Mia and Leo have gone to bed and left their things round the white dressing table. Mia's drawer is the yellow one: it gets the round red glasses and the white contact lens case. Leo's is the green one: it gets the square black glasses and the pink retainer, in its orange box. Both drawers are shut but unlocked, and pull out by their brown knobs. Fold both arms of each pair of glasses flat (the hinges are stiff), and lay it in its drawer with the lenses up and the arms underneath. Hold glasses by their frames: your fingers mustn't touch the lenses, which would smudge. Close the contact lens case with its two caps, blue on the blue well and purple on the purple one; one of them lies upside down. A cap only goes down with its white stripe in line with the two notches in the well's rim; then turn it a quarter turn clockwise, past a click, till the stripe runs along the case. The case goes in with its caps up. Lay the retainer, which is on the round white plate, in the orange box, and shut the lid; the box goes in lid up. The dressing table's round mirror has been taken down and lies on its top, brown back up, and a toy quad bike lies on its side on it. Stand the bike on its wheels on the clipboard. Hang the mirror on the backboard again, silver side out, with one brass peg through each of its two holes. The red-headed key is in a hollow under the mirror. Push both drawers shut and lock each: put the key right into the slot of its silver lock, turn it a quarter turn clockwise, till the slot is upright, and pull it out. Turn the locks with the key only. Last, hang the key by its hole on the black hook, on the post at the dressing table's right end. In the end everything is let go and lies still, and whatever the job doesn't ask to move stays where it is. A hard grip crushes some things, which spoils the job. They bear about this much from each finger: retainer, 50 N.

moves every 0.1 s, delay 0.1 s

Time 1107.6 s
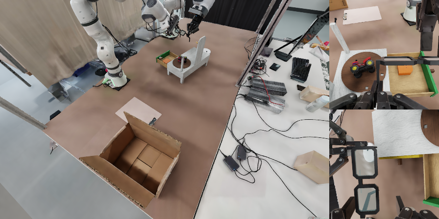C554 R526637560552572545445569453068e395547492 L549641549446571454435500576004e539553682

R510499508
R509501507500500499460
R507502505500500500460
R505501502500500500460
R503500500499500500460
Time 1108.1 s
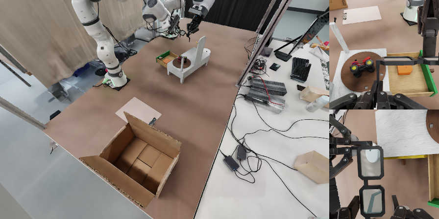C554 R528636562553571545446570454056e397547493 L549641549446571454435500576004e539553683

R500500498499500500460
R499502497499500500460
R498501497499500500461
R498501497499500500461
R498501497
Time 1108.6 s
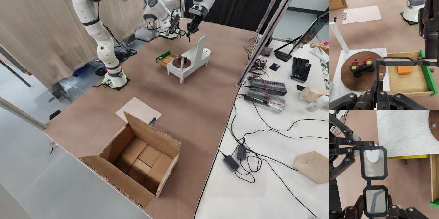C554 R529636563554571546446570454040e398547493 L549642550446571454435500576004e539553683

R498502497
R498502497
R498502497
R498502497
R498502497
R498501497
R498501497
R498501497
R498501497
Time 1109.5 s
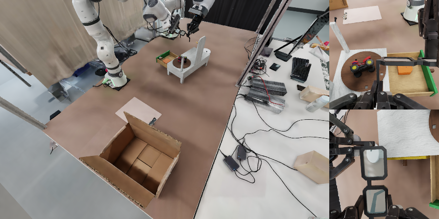C554 R529636563554571545447570453040e398547493 L549641550446571454435500576004e539553683

R498501497
R499501498
R499501498
R500501498
R500501498
R500501498
R500501498
R500501498
R500501498
R500501498
R500501498 L502500500500500500523
R500501498 L502500500500500500523
L502500500500500500520
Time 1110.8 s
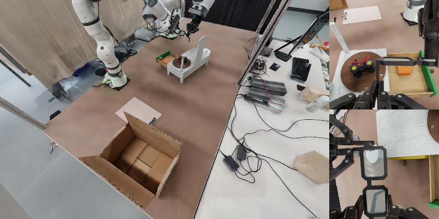C554 R528637561554572545445570454040e398547493 L549641549446571454435500576012e538553683

R500494507 L501500500500500500510
R500489513501497498490
R500489513501497498490
R501491512
R501494509
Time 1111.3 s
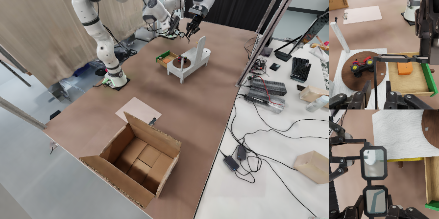C554 R528638560554572544445569454040e397547493 L549641549447571454435500576027e538553683

R502498505
R502500502
R502502500
R502502500
R502502500 L505493505
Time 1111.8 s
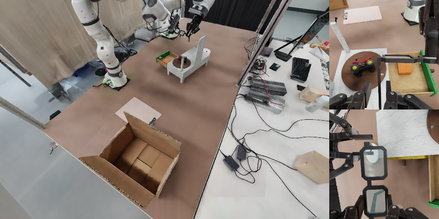C554 R528636562554571545446570453040e397547493 L549641549447571454435500576027e539553683

R502502500 L510486510
R502502499 L513485511500500500474
R502502499 L513487511501501500474
R502501499 L513494507501501500478
L513501504502501499488
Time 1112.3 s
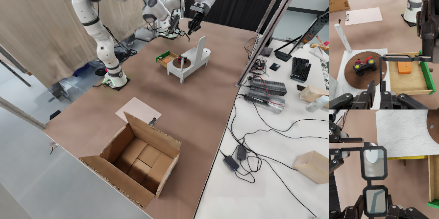C554 R528636562554571545446570453040e397547493 L552638551446570453435501576013e539553685

L517509500
L521514497
L519517494
L516518492502501499500
L507519490
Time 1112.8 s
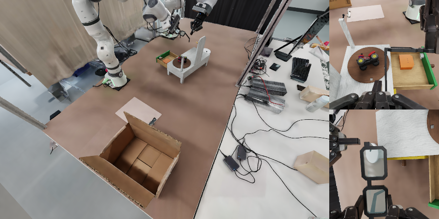C554 R529636562554571545446570453040e398547493 L558639552447571454434500575000e540553684

L500520488
L495520486
L491521485
L492518487
L493514490
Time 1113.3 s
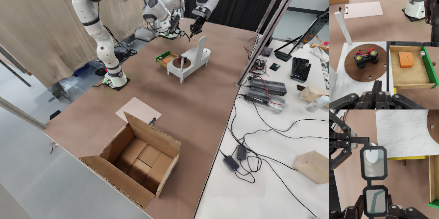C554 R529636562554571545446570453040e398547493 L556645551446572456435497576000e542555680

L492509498
L489506505
L483503511
L477501516
L474495518
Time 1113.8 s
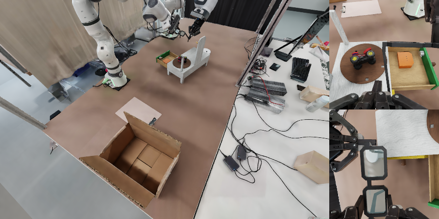C554 R528637562553571545446570453040e398547493 L553647551446572457435497576000e541555680

L472491518
L473486515
L475483512
L478481508
L480480504
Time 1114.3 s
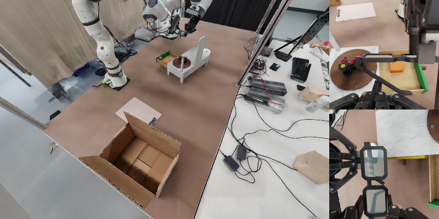C554 R528637562553571546446570453040e398547493 L544643555446572457437499577000e537552686

L483483500
L486486497
L491492498
L495496499
L495498499
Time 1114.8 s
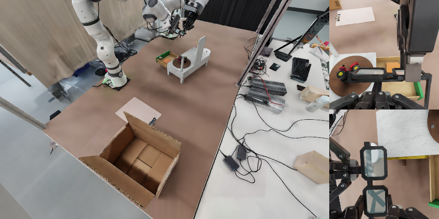C554 R529636562553571546446570453040e398547493 L539638555446572456436499577000e534550690

L495498499
L495498499
L495498499
R499502500 L495498500
R499502500 L496498500
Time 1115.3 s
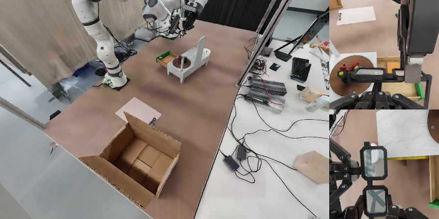C554 R529636562554571545446570454040e397547493 L539638555447572455435500576000e534550690

R499502500 L497497500
R499502500 L497497500
R499502500 L498498500
R499502500 L498498500
R499503500 L498498500
R499503500 L498498500
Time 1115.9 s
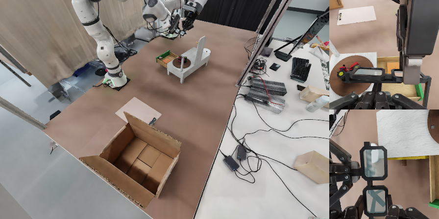C554 R529636562554571545446570454040e397547493 L538638555448572455435500576000e533550691

R500502500 L499498500
R500502500 L499498500
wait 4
L504503503
L507507506
L510506509
L513506510
R501498501 L516502513
R501497501 L519499514
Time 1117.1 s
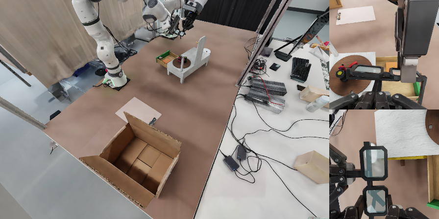C554 R528638562553572545446570453040e398547493 L539637556447572456435499576000e533550691

R502494501 L520501518
R502493501 L519504520
R501493502 L514510524
R501493502 L509515526
R501494502 L500520536
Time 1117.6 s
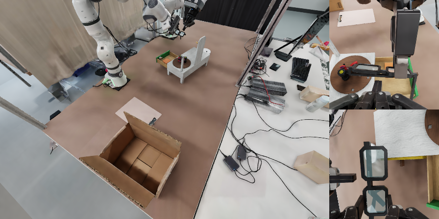C554 R528638562553572545446570453040e398547493 L540633560446571455435499576000e532549696

R500495501 L493523545
R499497500 L489524552
L486524555
L489522547499499497500
L493520538498499496500
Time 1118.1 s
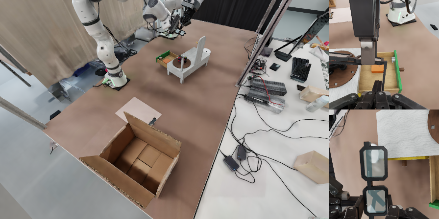C554 R529636562554571545446570454040e398547493 L534637575444571457436496577000e528547706

R498502500 L498520525498499496500
R498502500 L501521514498499496500
R498502500 L502525503498499496500
R498502500 L501528495499499496500
R498502500 L501530491499499496500
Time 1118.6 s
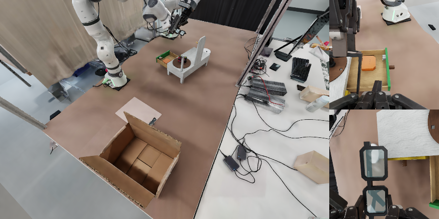C554 R529636562554571545446570454040e398547493 L529639583444571456436497576000e524547714

R498502500 L502530488499499496500
R499502499 L507528487499499496500
R499501499 L512525487500500496500
L519521483500500497500
L525517478499500497500
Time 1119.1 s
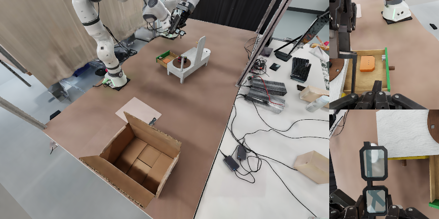C554 R529636562554571545446570453040e398547493 L526644581445571456435497576000e524547711

L529514472499500497500
L532512469499500497500
L531510467500500497500
L530508467500500496500
L526505469501500497500
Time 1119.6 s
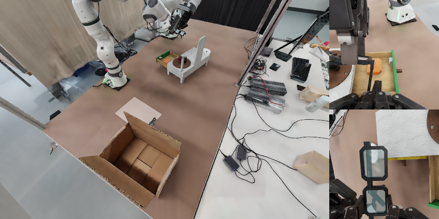C554 R529637562554571545446570454040e398547493 L529642573445570454435499576000e527547706

R498500503 L524500469501500497500
R498500504 L520496471
R498501504 L516494473
R498501503 L512495476
R499502502 L508497479
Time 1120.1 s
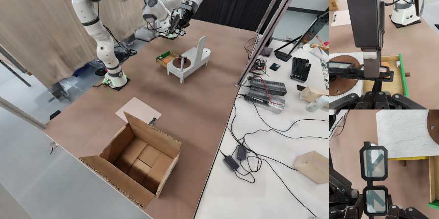C554 R529636562554571545446570454040e397547493 L532638566447571454435500576000e529548701

R499504502 L506499481
R500505502 L506500483
R500506502 L507500484
R500505503 L507500484
R500505503 L507500484
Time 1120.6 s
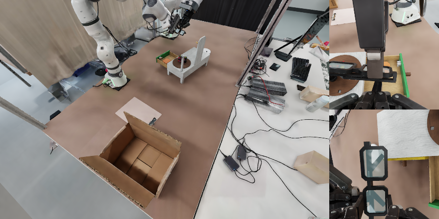C554 R528635561554571545447571453040e396547493 L532637565447572455435500576001e529548700

R501505503 L507500485
R501504503 L510503489
R501504503 L513506493
R501504503 L515506495
R502503503 L516506498
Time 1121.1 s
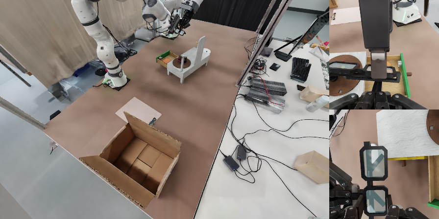C554 R528636562554571545446570453040e396547493 L532638564447572456435499576001e529548699

R503503501 L517504501
R505501499 L518502504
R505499498 L521499508
R506495498 L524498514
R506493498 L522501514
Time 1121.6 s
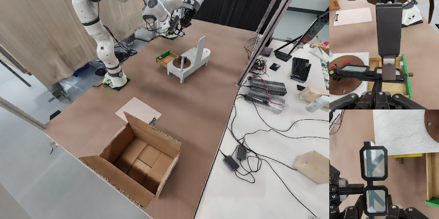C554 R527638563552572545445569453040e398547493 L534636563447572455435499576001e530548699

R506493497 L519505512
R504495497 L515509510
R503497497 L512512509
R501499497 L512513509
L512513509
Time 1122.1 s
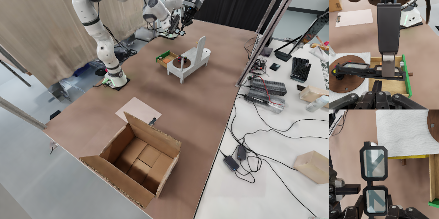C554 R528636563553571546446570454040e398547493 L537633565446571454434499575001e530548700

L511512508
L507510506
L504506503
L501503500
hold
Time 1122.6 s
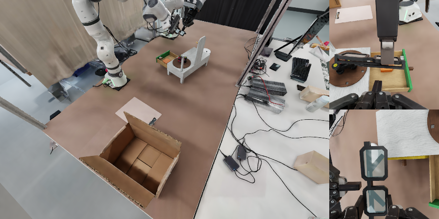C554 R529636562554571545446570454040e398547493 L540636567447572455435500576001e530548701

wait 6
L499499498
L499499498
L499499498
L510500518504502494500
L521500538508503489500
L533499560513504484500
L540495577515503481500
R493515499494500506490 L542493588516503479500
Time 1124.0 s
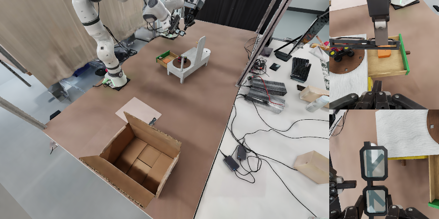C554 R529637562553571545446570454040e398547493 L547638575455582465440501580001e529547703

R492517499493500507490 L526494568512501485500
R485534499489499514490 L524496569512501484500
R479547500485499519490 L526500572513502482500
R477557499482499523490 L533502582515503479500
R477562499480499525490 L533500582515502480500
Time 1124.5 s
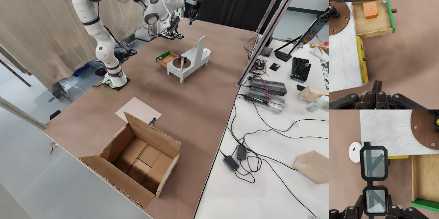C554 R525644561545581537441558445040e398548494 L560637597473594480445502584001e523547714

R480562501481499526490 L531499579514502480500
R484558505481499526490 L523499566511501483500
R487557507482499525490 L517500554509501486500
R491549510485500522490 L507502536506500491500
R494543512488500520490 L501502523503499495500
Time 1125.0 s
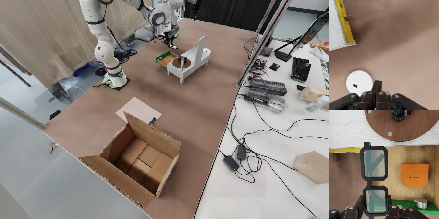C554 R512669557515599508430516431040e412550494 L575636623497600498450500587001e515548724

R498528513493500514490 L497503514502499498500
R502515514497500509490 L497503510
R504505513499501505490 L497502509
R503500511500501503490 L497502508
R502498510 L497501507
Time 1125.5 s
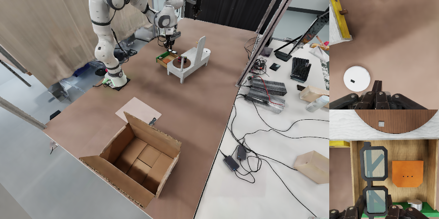C554 R511679557502600500428502430040e425555495 L575637626499600500450499587001e513549726

R501499509 L498500506
R501500508 L499499504
R501502506
R501502503
R501502501
